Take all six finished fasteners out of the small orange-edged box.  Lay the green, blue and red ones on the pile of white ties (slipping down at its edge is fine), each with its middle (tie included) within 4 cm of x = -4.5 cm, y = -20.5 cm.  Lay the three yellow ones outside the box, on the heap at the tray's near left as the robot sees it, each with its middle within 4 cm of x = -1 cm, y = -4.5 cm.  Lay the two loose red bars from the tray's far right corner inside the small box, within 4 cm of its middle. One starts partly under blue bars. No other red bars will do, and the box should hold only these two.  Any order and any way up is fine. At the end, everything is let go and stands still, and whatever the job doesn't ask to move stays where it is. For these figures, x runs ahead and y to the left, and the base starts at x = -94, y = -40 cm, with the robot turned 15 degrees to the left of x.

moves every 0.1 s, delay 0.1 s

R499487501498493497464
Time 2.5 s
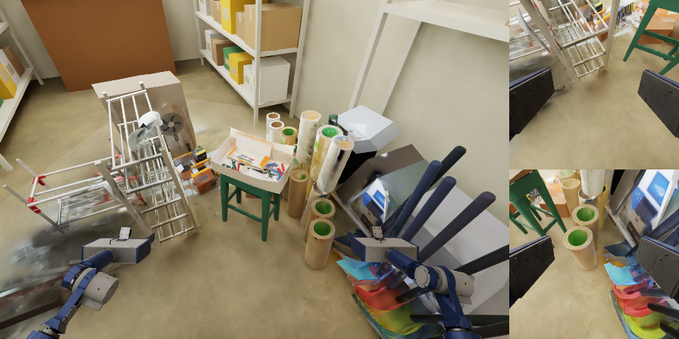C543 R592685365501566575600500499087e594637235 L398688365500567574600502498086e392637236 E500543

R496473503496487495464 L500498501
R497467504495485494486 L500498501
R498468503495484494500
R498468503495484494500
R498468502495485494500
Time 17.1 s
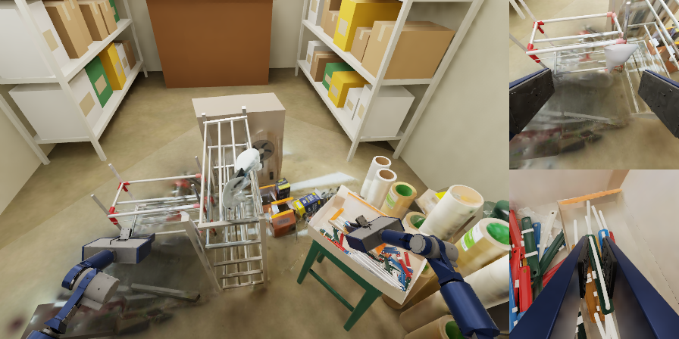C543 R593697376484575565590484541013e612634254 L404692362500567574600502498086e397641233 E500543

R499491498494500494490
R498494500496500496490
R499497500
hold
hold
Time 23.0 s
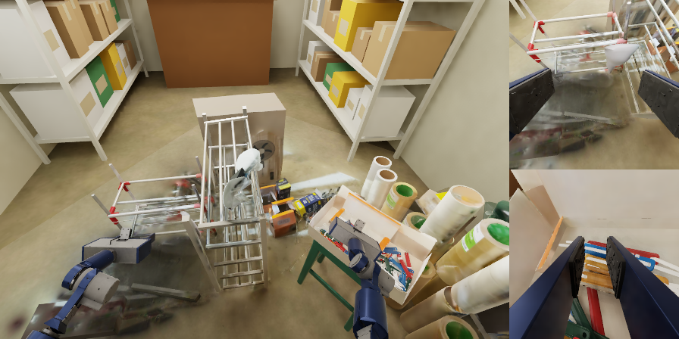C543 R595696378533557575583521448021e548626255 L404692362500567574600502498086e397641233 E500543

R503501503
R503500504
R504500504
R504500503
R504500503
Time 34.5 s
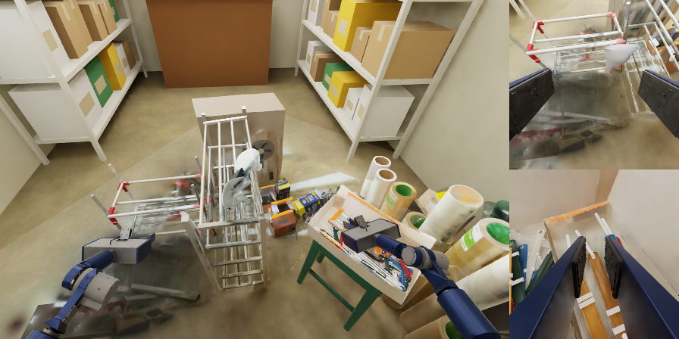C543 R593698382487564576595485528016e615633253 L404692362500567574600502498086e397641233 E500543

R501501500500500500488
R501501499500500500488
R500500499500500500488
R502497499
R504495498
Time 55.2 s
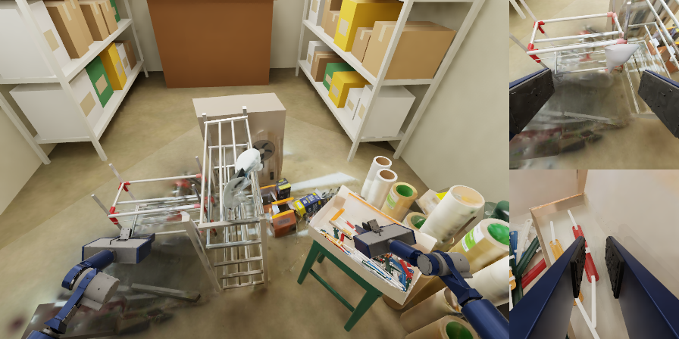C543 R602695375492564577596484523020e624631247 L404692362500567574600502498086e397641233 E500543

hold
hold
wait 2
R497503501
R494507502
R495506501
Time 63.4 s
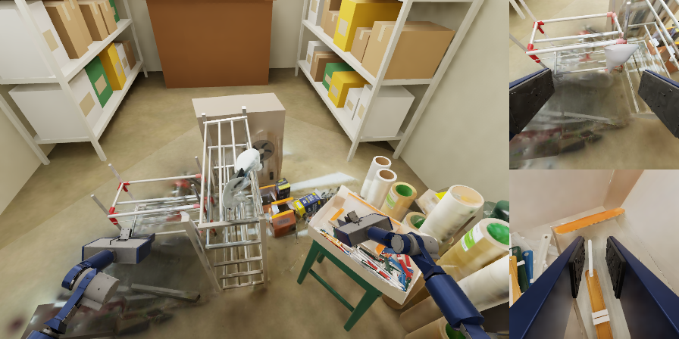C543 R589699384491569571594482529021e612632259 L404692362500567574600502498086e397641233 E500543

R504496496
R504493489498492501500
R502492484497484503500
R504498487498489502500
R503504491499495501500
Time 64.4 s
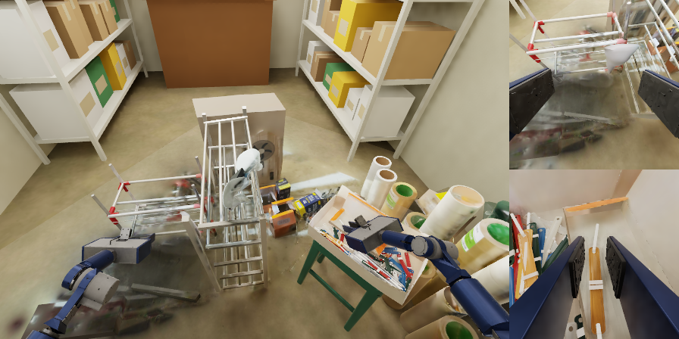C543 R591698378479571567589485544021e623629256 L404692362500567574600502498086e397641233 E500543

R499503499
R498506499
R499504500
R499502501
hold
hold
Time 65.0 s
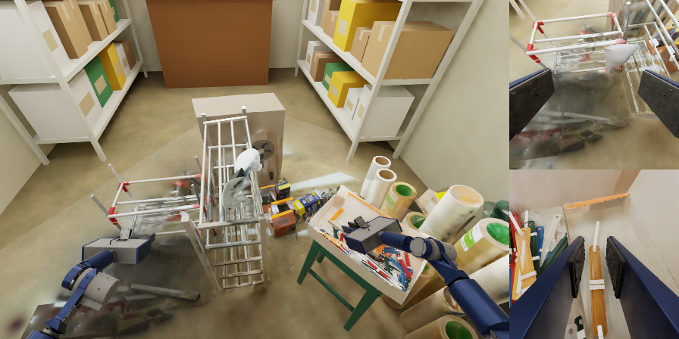C543 R591699378479571567589485544021e622629257 L404692362500567574600502498086e397641233 E500543

hold
hold
R501500500500500500479
R500500500500500500479
R502500498500500499490
R501498499500499500490
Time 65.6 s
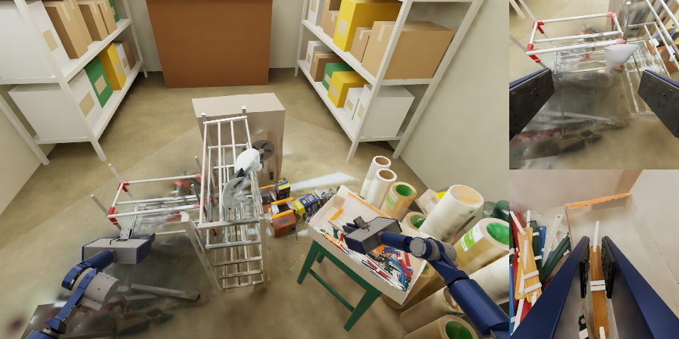C543 R591699378479571567589485544011e623629256 L404692362500567574600502498086e397641233 E500543

R500500499500499500490
R502497499
R503495498
R504490498505500505490
R505486496510501510490
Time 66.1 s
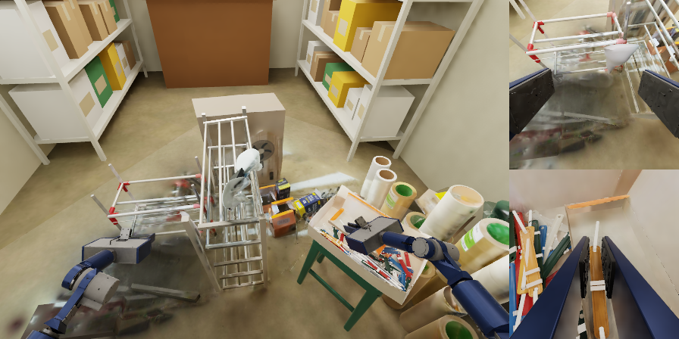C543 R591697377477570568588485545011e624629255 L404692362500567574600502498086e397641233 E500543

R505493496506501506490
R502499498
hold
hold
hold
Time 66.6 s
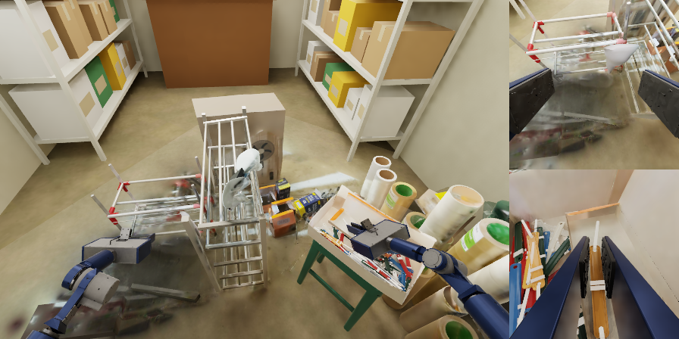C543 R593695375473563573589488543011e627628251 L404692362500567574600502498086e397641233 E500543

hold
R496496503502500502490
R491492506504500504490
R489489509498500499490
R487488512492500493490
R478492503493494495490
R468499491494487499490
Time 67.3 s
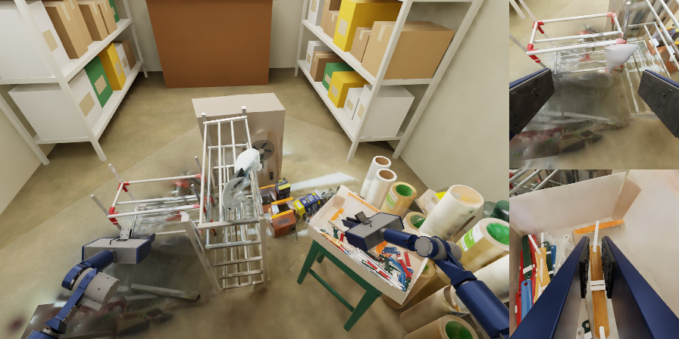C543 R585689380473567569588488547012e625628256 L404692362500567574600502498086e397641233 E500543

R464506487494486501490
R464511487494487501490
R472519491497493501490
R480527494
R489518496499499501514
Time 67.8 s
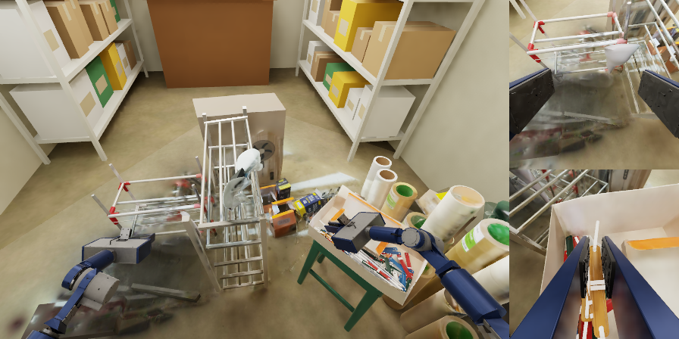C543 R570698374461572558578493562011e622627261 L404692362500567574600502498086e397641233 E500543

R496504499499499501510
R500499500500500500505
hold
hold
hold
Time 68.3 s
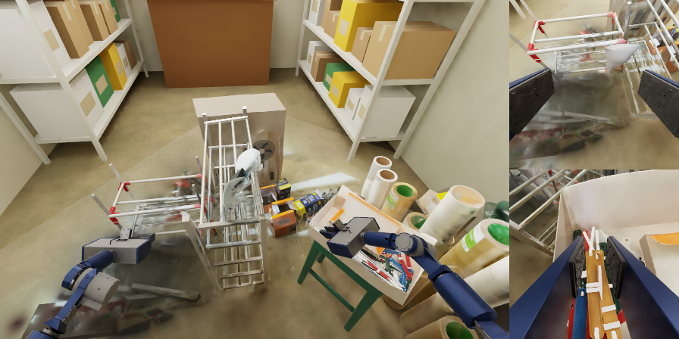C543 R568700373460572557578494563021e619628261 L404692362500567574600502498086e397641233 E500543

hold
hold
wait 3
R508484498500501500500
R517468495499502500500
R529474488498507499500
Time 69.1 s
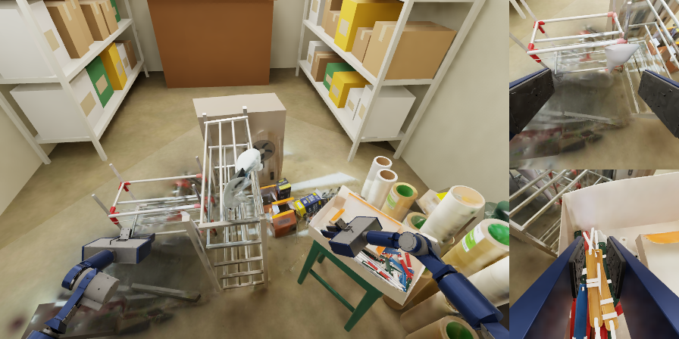C543 R570695372461572557579495562021e622628259 L404692362500567574600502498086e397641233 E500543

R535486482496513498500
R538496477495515497500
R538498477495516497500
R538498476495516498500
R537497477496516498500
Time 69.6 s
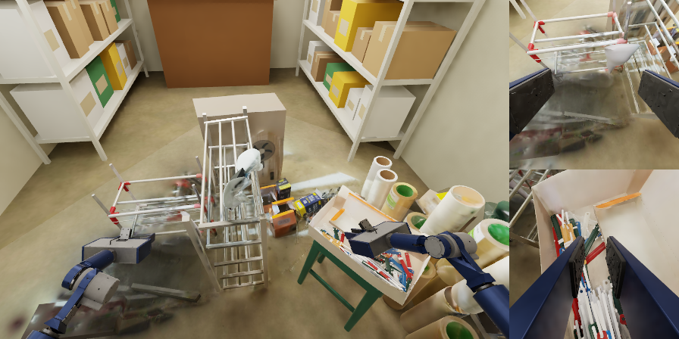C543 R589688363477577559592496540021e632626249 L404692362500567574600502498086e397641233 E500543

R537498478495516498500
R537498477495516498500
R538498478495516498500
R538499478495516498500
R540502484495515498500
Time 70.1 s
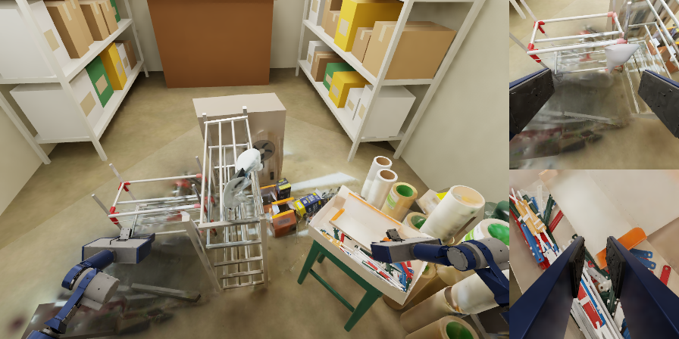C543 R609687351498583556599496510021e635627240 L404692362500567574600502498086e397641233 E500543

R541507488496514499500
R542508495496514499500
R541510498496513499500
R522511500498507499500
R503513498
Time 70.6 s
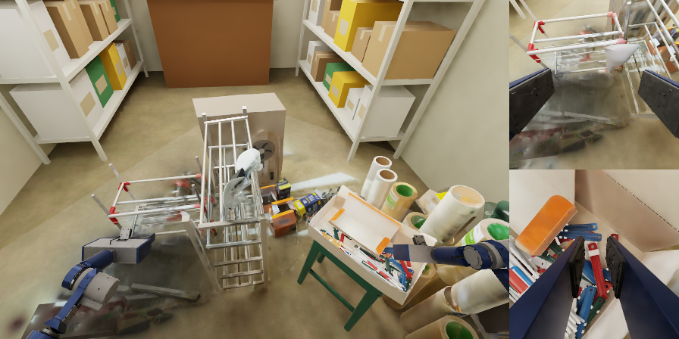C543 R631692346514587548599492485021e635627239 L404692362500567574600502498086e397641233 E500543

R497510499
R499506499
R499503500
hold
hold
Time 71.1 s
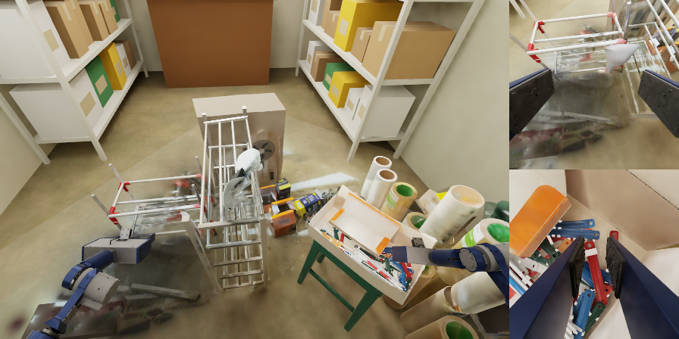C543 R630695346513587548599493485021e635627238 L404692362500567574600502498086e397641233 E500543

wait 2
R499506501500488501500
R499511502500477502500
R501510499500486502500
R501507499
R499506498
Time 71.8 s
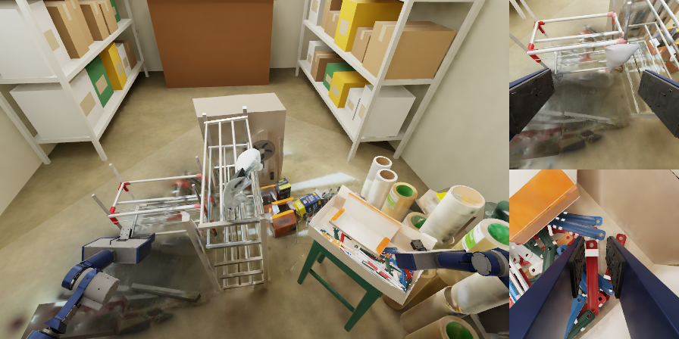C543 R629698347502587550600495505021e640623238 L404692362500567574600502498086e397641233 E500543

R500504498
R500502499
hold
hold
hold
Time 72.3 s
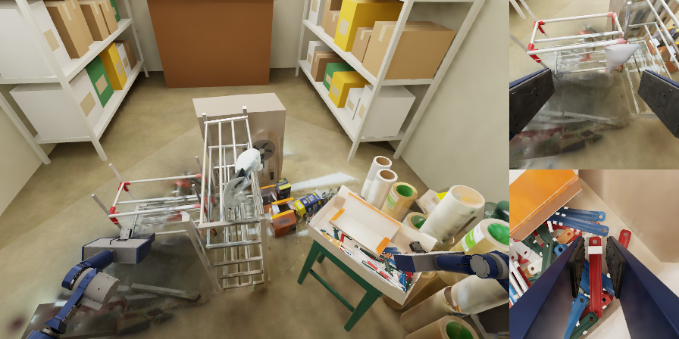C543 R629700346502587550600495505021e640624237 L404692362500567574600502498086e397641233 E500543

hold
R500500499500500500479
R500499500500500500479
R500500500500500500490
R500500500500500500490
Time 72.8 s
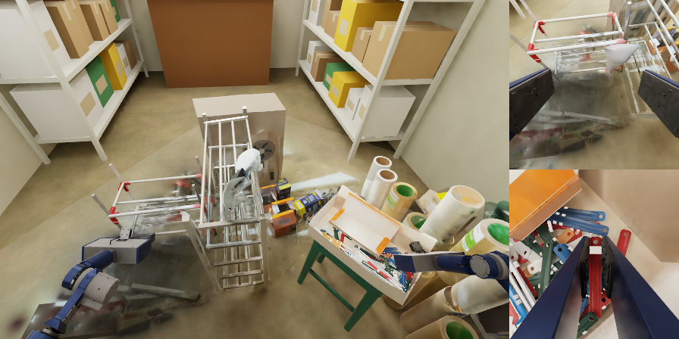C543 R629700346502587550600495505011e640624237 L404692362500567574600502498086e397641233 E500543

R500500500500500500490
R499498502
R500497504
R500490504
R501483504
R501489503
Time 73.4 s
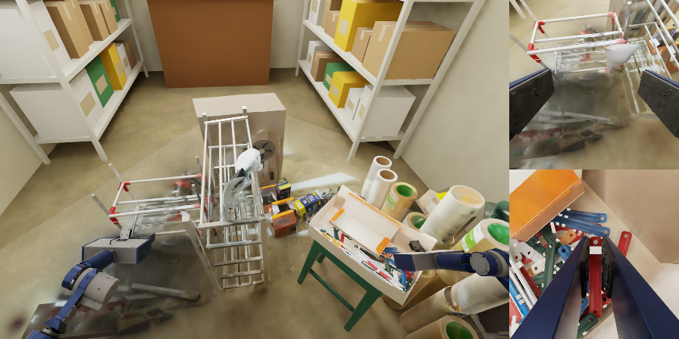C543 R629698347501587549600495506011e640623238 L404692362500567574600502498086e397641233 E500543

R501497501
hold
hold
hold
hold
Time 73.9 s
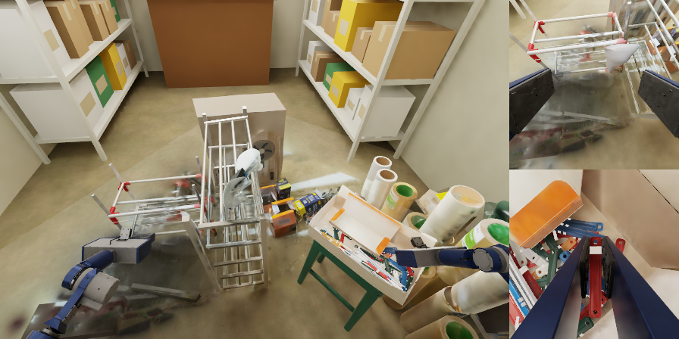C543 R629695348501587550600495506011e641622238 L404692362500567574600502498086e397641233 E500543

R493485497502494496490
R487471493503487493490
R476478509503488494490
R467490525502492495490
R461494535502495497490
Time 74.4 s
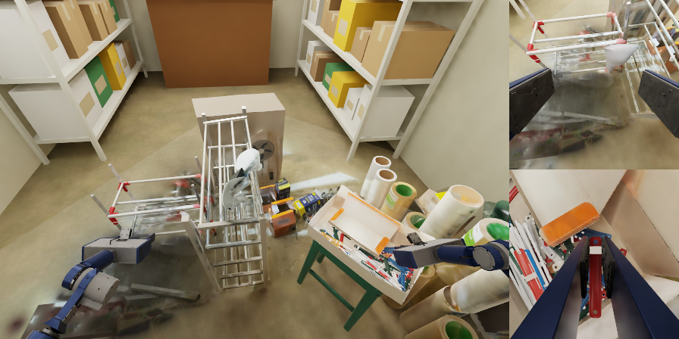C543 R620687351501585553597486520011e640622242 L404692363500567574600502498086e397641233 E500543

R461496538501496498490
R460498539501497499490
R460498539501497499490
R461500538501497499490
R461503538501497499490
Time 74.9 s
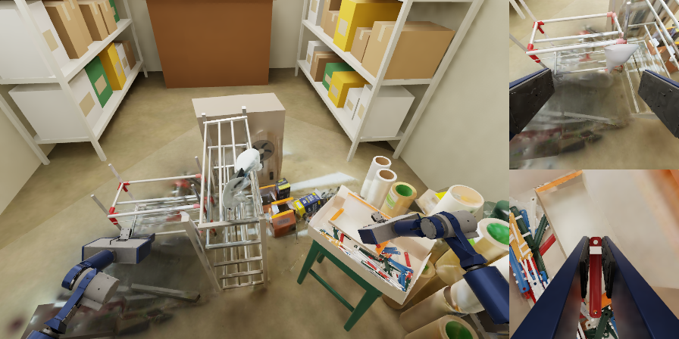C543 R602687369501584554595483526011e625627259 L404692362500567574600502498086e397641233 E500543

R473520528
R485535519
R495529507
R497514500
R499505500501500500514
